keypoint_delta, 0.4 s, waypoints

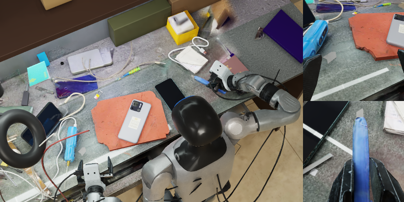R 212 1366 793, -64 69 34, 50 3 87, 15. L -187 1349 485, -8 26 96, 99 -4 10, 82. Camera 1431, 0 88 47, 100 0 0

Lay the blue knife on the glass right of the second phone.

R527528517516506520503504494 L500500500
